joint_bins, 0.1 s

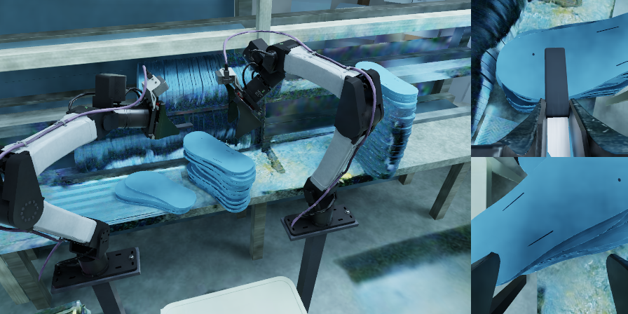R joints 25 76 79 -68 -46 -53, 201 -105 251, -3 77 -64, 100 0 -5, 85. L joints -32 59 50 -14 38 15, 218 60 259, 29 -91 -31, -95 -30 -1, 17. Camera -607 107 780, 77 -21 -61, -26 -97 0

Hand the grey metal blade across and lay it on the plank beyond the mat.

130 125 127 129 133 135 255 133 126 128 123 128 130 0
